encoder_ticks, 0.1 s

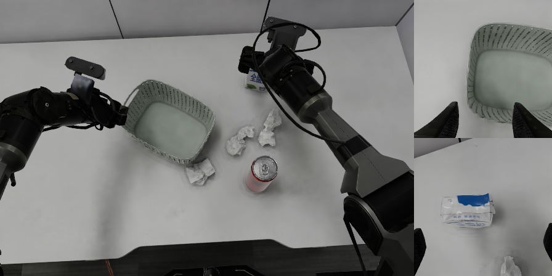R joints 26 119 -102 -29 55 55, 496 -160 172, 53 -15 -84, -29 -96 -1, 100. L joints -6 96 -72 -24 46 32, 403 193 178, 36 -33 -87, -45 -88 15, 45. Camera 99 6 858, 32 -1 -95, -4 -100 0
2344,3407,892,1721,2679,2670,100,1978,3140,1228,1775,2568,2415,45

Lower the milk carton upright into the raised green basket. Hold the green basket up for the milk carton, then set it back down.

2353,3442,861,1703,2691,2692,100,1965,3170,1201,1769,2563,2417,44
